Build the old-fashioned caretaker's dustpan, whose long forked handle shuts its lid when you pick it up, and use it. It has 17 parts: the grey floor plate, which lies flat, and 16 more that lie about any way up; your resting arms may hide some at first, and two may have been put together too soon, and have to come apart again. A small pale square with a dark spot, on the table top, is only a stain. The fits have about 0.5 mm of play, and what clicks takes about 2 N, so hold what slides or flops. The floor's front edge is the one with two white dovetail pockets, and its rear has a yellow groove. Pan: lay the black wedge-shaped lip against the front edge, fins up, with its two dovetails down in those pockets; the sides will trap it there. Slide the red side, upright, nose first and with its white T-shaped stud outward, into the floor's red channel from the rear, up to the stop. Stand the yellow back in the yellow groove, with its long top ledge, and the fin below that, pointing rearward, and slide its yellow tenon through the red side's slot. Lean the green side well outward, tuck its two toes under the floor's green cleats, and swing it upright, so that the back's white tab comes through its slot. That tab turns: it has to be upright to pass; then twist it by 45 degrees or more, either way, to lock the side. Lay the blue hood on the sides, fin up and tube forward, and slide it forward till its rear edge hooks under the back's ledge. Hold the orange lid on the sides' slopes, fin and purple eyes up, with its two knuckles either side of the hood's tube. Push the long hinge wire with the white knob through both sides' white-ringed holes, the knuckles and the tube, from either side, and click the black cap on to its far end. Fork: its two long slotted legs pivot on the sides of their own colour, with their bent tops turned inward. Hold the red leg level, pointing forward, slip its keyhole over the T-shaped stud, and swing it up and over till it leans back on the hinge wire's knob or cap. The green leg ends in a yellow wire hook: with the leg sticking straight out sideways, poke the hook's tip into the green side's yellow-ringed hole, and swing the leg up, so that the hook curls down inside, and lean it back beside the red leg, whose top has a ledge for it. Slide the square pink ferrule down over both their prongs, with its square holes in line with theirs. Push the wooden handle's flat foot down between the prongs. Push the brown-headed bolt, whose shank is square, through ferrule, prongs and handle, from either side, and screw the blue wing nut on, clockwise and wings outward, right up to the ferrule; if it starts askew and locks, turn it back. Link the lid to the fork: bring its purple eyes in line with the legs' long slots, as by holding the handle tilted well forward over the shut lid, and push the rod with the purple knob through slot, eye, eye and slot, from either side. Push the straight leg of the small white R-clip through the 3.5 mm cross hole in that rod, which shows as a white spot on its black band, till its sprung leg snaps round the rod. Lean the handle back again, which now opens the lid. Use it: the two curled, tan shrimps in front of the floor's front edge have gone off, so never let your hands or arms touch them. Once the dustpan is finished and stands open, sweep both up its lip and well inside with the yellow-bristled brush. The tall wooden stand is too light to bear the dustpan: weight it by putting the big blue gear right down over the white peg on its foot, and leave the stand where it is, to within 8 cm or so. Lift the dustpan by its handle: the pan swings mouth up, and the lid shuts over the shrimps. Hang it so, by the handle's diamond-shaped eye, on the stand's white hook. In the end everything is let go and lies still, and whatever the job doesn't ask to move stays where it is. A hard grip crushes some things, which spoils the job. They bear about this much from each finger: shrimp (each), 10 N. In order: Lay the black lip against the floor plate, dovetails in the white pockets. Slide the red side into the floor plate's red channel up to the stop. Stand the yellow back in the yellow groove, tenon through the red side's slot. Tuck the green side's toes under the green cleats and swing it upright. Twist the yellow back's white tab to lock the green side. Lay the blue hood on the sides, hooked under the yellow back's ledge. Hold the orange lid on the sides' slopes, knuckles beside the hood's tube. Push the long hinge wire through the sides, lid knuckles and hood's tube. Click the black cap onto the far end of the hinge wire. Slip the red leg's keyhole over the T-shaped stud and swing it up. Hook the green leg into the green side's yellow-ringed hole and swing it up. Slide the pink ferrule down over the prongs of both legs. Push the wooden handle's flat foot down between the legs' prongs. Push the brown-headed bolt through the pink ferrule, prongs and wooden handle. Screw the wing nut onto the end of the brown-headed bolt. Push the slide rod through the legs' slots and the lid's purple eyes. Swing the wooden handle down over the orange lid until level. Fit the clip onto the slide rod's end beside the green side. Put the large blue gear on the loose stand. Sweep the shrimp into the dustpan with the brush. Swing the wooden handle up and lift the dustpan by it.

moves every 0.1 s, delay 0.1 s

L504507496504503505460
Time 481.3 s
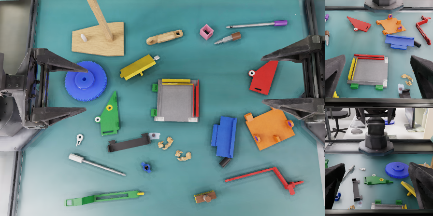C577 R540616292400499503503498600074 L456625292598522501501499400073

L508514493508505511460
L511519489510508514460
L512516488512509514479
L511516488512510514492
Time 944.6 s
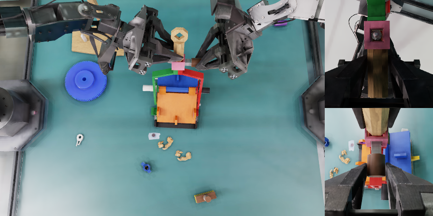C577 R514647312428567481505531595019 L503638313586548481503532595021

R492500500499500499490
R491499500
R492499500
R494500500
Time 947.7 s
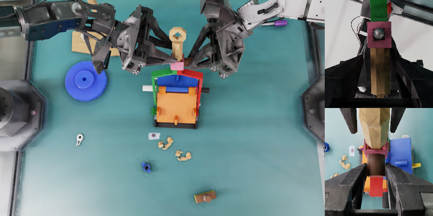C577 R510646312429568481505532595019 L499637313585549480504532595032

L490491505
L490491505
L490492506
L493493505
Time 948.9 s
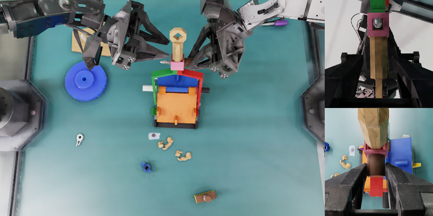C577 R510647312429568481505532595019 L495635314586548481504531595032

hold
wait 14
L492495492503506501518
L483490485506512501518
L481493478510516501510
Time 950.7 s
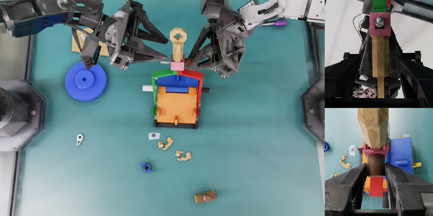C577 R510647312429568481505532595019 L494633313585549478507530595044

L483500473511518502500
L487506470512519503500
L489509467513520504500
L491512467513521504500
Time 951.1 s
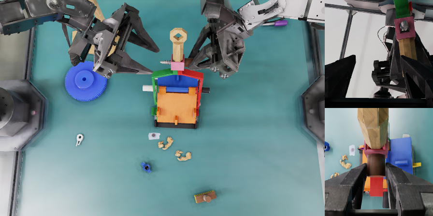C577 R510647312429568481505532595019 L488633305578554468525519595049

L492512468513521504500
L493513470513521503500
L495512472514521502500
L495513473514521502500
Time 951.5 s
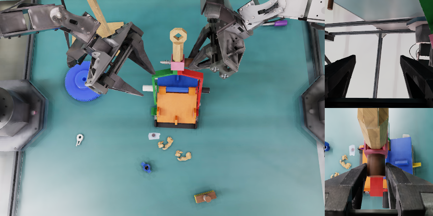C577 R510647312429568481505532595019 L484637295566563460547507588049

L495514474514521502500
L495515475513521503500
L495515476513520502500
L494515477513521502500
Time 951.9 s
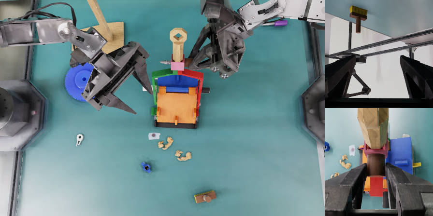C577 R510647312429568481505532595019 L480643285552573455568496573049

L494516478513521502500
L494516479513521501500
L494516480513521501500
L495515480513522501500
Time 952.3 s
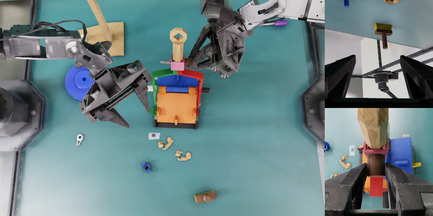C577 R510647312429568481505532595019 L478647279541579455582489556049

L495515481513522501500
L495515482513522501500
L495515483512521501500
L497515484512522500500
